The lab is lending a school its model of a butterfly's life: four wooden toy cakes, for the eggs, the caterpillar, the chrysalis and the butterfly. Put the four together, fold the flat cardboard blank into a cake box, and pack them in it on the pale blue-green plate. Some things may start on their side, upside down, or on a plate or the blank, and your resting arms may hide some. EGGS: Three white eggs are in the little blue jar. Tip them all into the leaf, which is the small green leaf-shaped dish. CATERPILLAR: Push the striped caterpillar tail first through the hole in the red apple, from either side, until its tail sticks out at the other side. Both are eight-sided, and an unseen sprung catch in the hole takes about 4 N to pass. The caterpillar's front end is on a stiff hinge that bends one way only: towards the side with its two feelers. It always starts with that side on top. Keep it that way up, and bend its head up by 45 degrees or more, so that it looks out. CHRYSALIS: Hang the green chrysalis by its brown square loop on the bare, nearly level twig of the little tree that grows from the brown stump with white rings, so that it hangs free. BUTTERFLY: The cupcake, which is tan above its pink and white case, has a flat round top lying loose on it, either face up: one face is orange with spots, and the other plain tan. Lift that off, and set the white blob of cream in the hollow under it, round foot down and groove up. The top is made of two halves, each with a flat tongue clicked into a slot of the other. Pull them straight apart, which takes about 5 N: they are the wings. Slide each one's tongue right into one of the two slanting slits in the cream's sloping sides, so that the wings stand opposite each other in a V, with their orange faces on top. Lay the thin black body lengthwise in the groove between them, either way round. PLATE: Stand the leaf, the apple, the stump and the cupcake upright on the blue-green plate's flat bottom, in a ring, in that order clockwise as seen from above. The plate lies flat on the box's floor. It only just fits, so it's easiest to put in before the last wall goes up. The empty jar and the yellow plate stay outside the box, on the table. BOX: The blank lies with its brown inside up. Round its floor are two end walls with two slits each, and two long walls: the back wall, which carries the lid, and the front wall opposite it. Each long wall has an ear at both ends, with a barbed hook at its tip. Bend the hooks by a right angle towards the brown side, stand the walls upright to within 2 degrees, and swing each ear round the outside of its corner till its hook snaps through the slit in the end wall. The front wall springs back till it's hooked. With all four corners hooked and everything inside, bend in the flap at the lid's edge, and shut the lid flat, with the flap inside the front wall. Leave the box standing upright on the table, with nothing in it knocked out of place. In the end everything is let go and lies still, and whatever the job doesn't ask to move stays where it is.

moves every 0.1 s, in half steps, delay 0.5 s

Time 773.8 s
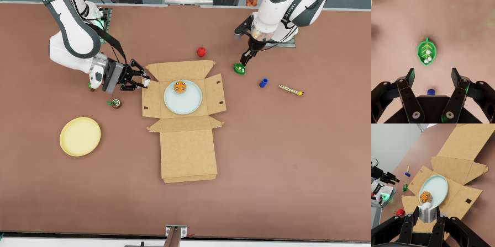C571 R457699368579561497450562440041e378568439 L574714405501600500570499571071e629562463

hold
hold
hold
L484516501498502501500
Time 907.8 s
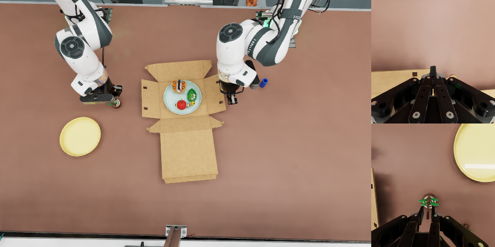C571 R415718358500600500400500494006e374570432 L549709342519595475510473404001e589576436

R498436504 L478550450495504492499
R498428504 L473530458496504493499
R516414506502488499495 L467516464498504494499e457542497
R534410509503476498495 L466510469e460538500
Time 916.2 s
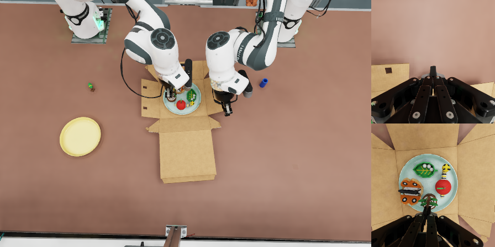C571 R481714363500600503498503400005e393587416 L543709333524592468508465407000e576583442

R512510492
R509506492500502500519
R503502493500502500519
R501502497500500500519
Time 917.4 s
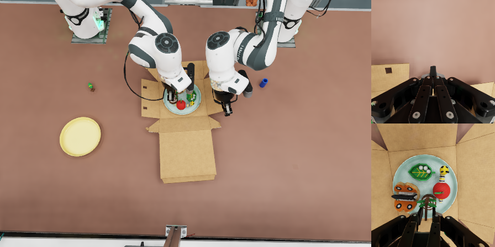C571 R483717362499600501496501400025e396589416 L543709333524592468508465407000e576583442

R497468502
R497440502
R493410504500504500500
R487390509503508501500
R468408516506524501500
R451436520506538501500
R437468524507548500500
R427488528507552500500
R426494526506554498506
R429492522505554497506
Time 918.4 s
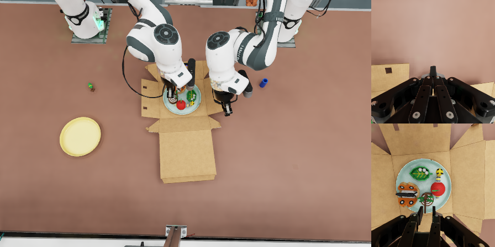C571 R482703360499600498490498401025e393584420 L543709333524592468508465407000e576583442

R430488521502556496507
R430486521502556496500
R431484523502556496500
R431484523502556496500
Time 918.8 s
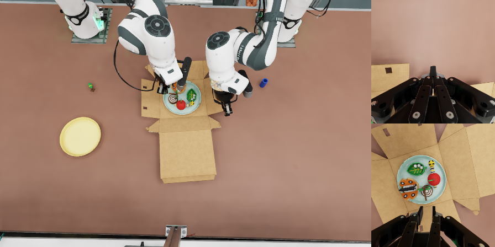C571 R475701361498600500469499405025e390579424 L543709333524592468508465407000e576583442

R433484522501556497500
R433484522501556497500
R435484521502556496506
R435484521502554496506
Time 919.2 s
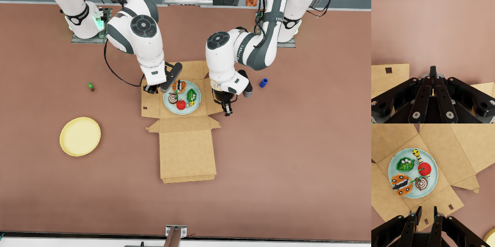C571 R466701362498600500444499417032e387575428 L543709333524592468508465407000e576583442

R434486519501554494507
R434486519500556496500
R434486519500556496500
R436486519501556497500
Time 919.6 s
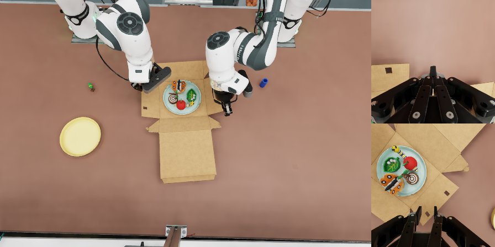C571 R457700363498600500423498436032e384572433 L543709333524592468508465407000e576583442

R436486519501556494500
R438486518501556494500
R437486517500556496500
R437486517500556496500
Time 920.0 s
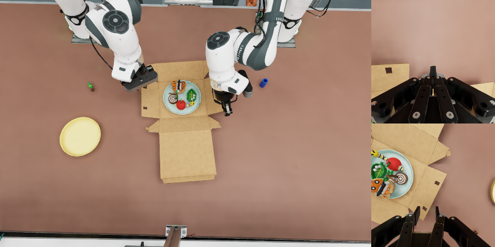C571 R448700364498600500409498459039e381569438 L543709333524592468508465407000e576583442

R437486517500556496500
R438486518500556496500
R437488517500556496505
R438488518500556496505
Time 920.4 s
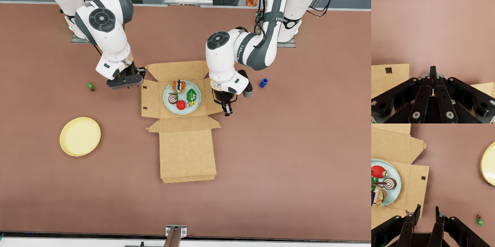C571 R438699365498600500401498490039e378566443 L543709333524592468508465407000e576583442

R440488517500556496505
R440488517500556496500
R441488516500556496500
R440488515498556494500
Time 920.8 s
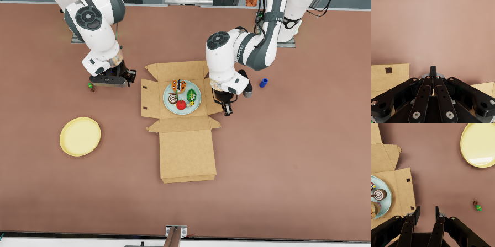C571 R429699366498600500402498517041e376565448 L543709333524592468508465407000e576583442

R440488515498556494500
R439488516498556494500
R440490517500556496500
R441490516500556496500
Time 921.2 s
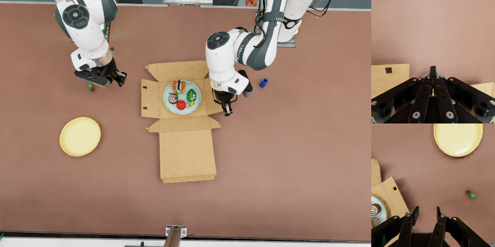C571 R420698367497600500410497544044e374563452 L543709333524592468508465407000e576583442

R443490515498556494500
R443490515498556494500
R440490515498556494500
R440488515498556494500
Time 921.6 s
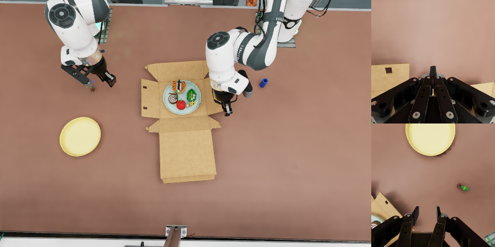C571 R412698368498600501423498564044e372563455 L543709333524592468508465407000e576583442

R442488513497556495500
R443488515497556495500
R461490513497540495500
R465490513498536494500
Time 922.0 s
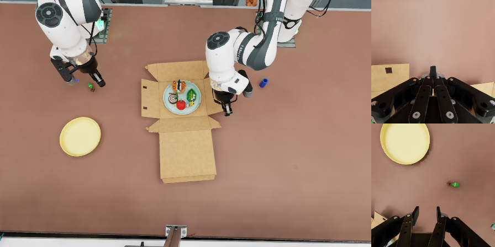C571 R404698369498600501444498583044e371562459 L543709333524592468508465407000e576583442

R469490511498534494500
R468490509500534496500
R475490509498526497500
R479490509498524497500
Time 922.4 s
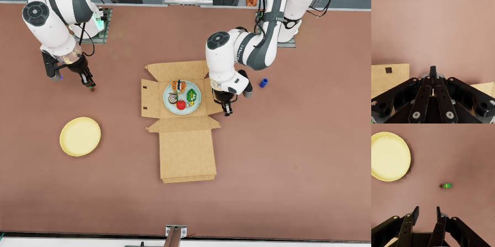C571 R395698370498600501469499595044e370562462 L543709334524592468508465407000e576583442

R482490509498522497500
R480490510498522497500
R479490509497522495500
R478490510497520495500
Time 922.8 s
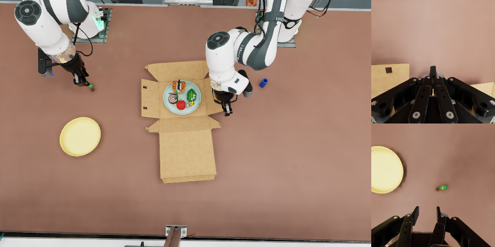C571 R391698370498600501481499598044e369561464 L543709334524592468508465407000e576583442

R479490509498520494500
R485490507498514494500
R494490506500510496500
R499490506498506497500
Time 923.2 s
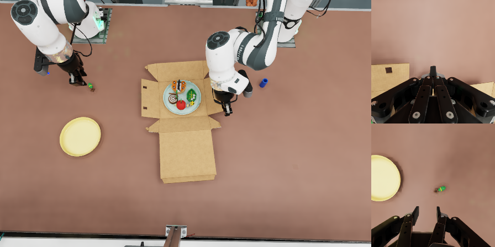C571 R388698371498600501491499600044e369561465 L543709334524592468508465407000e576583442

R502490506498506497500
R502490506498504497500
R502490506
R499492506
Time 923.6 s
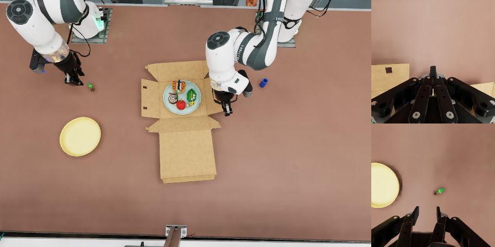C571 R385698371498600501497499600044e369561466 L543709334524592468508465407000e576583442

R498496504
hold
hold
hold
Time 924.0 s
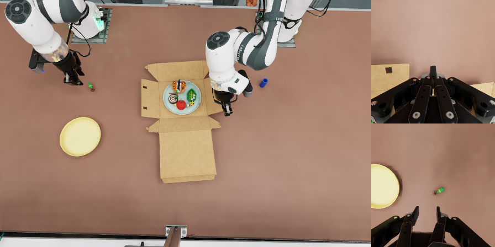C571 R386697372499600500500500600044e369561467 L543709334524592468508465407000e576583442

hold
hold
hold
hold
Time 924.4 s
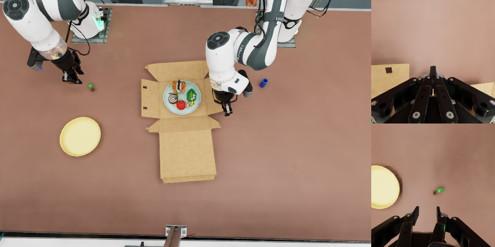C571 R385697372500600500501500600044e369561469 L543709334524592468508465407000e576583442

hold
hold
hold
R506504498503502498500e497500488
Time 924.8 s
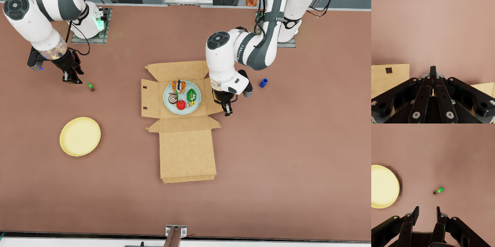C571 R385697372500600500500500600044e369561469 L543709334524592468508465407000e576583442

R517512504511510495500e492500469
R529524508522520493500e489502438
R542540513536534493500e487506402
R549556514549546499500e495514363
R545572514560556509500e515528331
R530586514565562523500e545544314
R511592510565566539500e576562311
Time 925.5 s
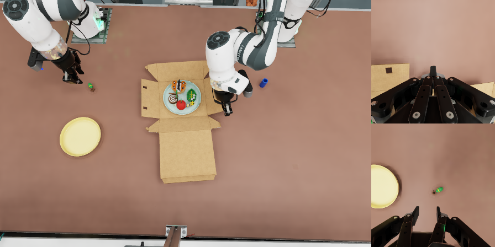C571 R387698374502600504504495600044e369561464 L543709334524592468508465407000e576583442

R488590503561566558500e612578326
R466576491551564576500e644592350
R455554474537556588500e664600385
R452528459522548593500e669604422
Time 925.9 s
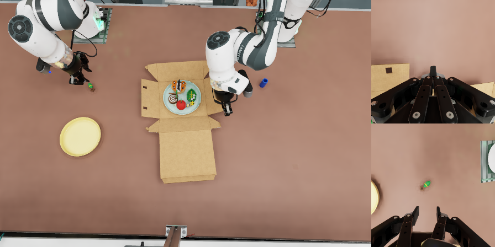C571 R393705380505595531529469590044e371565449 L543709334524592468508465407000e576583442

R455502448510540593500e663600457
R463482443500532585500e647590481
R472472445494524573500e622578498
R477474453491516556500e589558505
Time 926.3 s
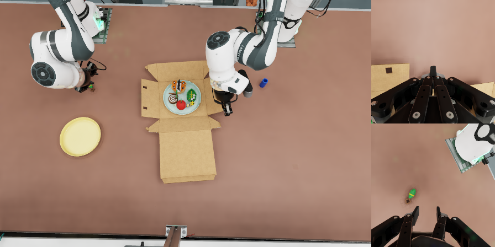C571 R390714383494583555561460568044e383572433 L543709334524592468508465407000e576583442

R480480465490510537500e557538504
R482486476494506523500
R482488483495506518500
R482488487495506515500
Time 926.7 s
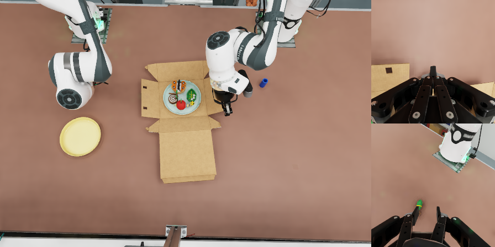C571 R387714378473573562583484554044e401583426 L543709334524592468508465407000e576583442

R485488488494504513500
R487488487494504513500
R489490490496502512500
R493494493498500508500
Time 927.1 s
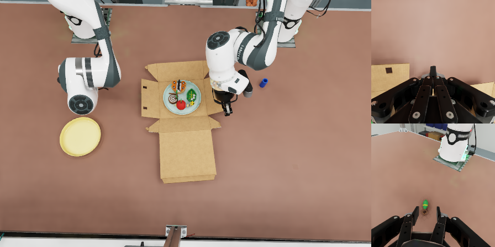C571 R386713375467571562585494552044e408588426 L543709334524592468508465407000e576583442

R495498496500498507500
R494502499
R494502499
R494500499
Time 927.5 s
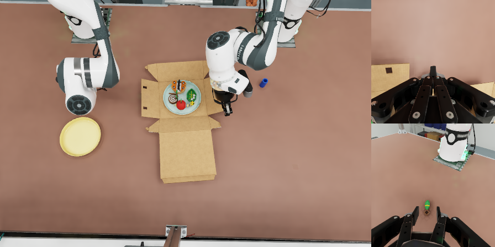C571 R385712374466571561587498550044e409588426 L543709334524592468508465407000e576583442

R494496499
R497496499
R498496501
R498496501
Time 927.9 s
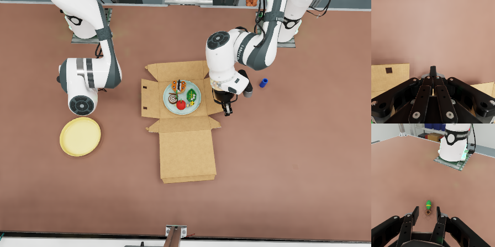C571 R385712374464571561586500550044e410589427 L543709334524592468508465407000e576583442

R498496501
R498496501
hold
hold
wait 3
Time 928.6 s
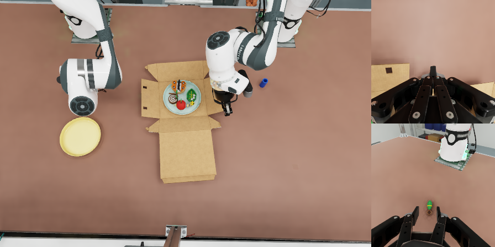C571 R384712373464570561586501550044e410590426 L543709334524592468508465407000e576583442

hold
hold
hold
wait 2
R499504503
